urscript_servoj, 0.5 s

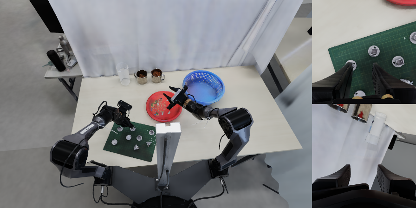R joints 20 99 -39 -26 -49 -5, 397 -71 211, 76 63 -18, -65 69 -32, 48. L joints -21 82 -44 -1 41 16, 265 192 123, 27 -11 -96, -58 -81 -7, 34. Camera -161 35 972, 53 -3 -85, -6 -100 0
servoj([0.3523, 1.7322, -0.6752, -0.4465, -0.8569, -0.0848]) # right
rq_move(133) # right
servoj([-0.3752, 1.4233, -0.7698, -0.0211, 0.7106, 0.2828]) # left
rq_move(168) # left

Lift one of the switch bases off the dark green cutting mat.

servoj([0.3563, 1.7473, -0.6898, -0.4592, -0.8881, -0.0912]) # right
rq_move(135) # right
servoj([-0.4467, 1.6749, -0.9086, -0.0153, 0.8083, 0.3427]) # left
rq_move(169) # left
